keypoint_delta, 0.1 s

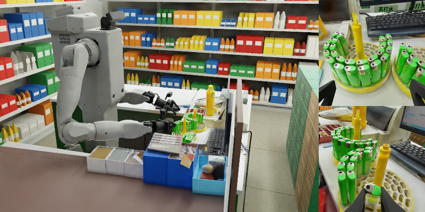R 90 778 1790, 79 16 59, 61 -12 -79, 18. L 116 758 1975, 87 36 -32, -35 2 -94, 89. Camera 877, 0 34 94, 100 0 0

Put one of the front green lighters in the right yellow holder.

R498502501509499488494501507
